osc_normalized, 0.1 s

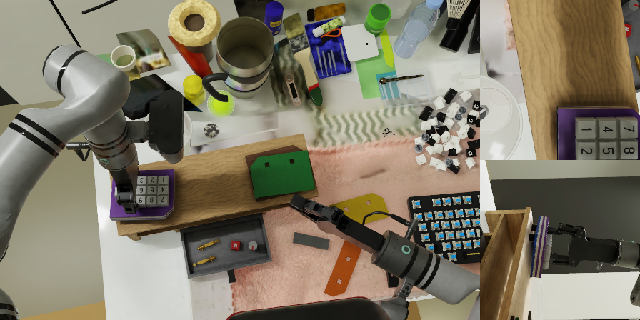R 267 -75 190, 59 81 0, 0 0 100, 17. L 337 184 131, -18 3 -98, -98 10 18, 53. Camera 126 36 989, 27 -4 -96, -14 -99 0

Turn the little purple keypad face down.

[0.000, 0.000, 0.000, 0.000, 0.000, 0.000, 0.44, 0.000, 0.000, 0.000, 0.000, 0.000, 0.000, 0.60]
